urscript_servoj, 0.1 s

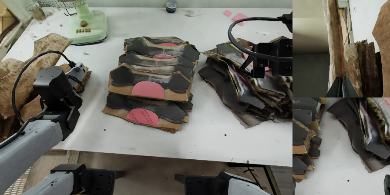R joints -12 77 98 -83 -6 -11, 280 -270 299, 47 1 -88, 0 -100 -1, 98. L joints 3 68 25 30 -45 78, 321 367 193, 65 75 -16, -7 -15 -99, 5. Camera 54 0 552, 47 5 -88, 6 -100 -2
servoj([-0.2100, 1.3456, 1.7021, -1.4467, -0.1068, -0.1848]) # right
rq_move(0) # right
servoj([0.0596, 1.1826, 0.4369, 0.5193, -0.7874, 1.3597]) # left
rq_move(242) # left

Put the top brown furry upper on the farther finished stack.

servoj([0.1754, 1.1497, 0.4451, 0.4948, -0.7535, 1.3831]) # left
rq_move(255) # left
